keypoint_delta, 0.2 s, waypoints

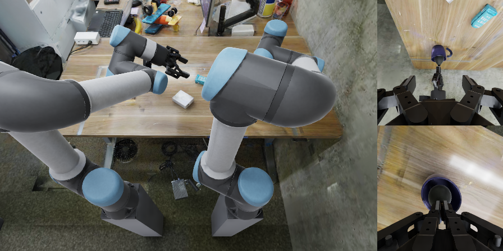R 300 773 693, 0 100 0, -92 0 -38, 5. L -24 646 668, 80 60 7, -9 1 100, 76. Camera 918, -2 86 52, 100 2 0

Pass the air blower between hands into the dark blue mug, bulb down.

R500510499495500497504500500 L500500500500500504501500496
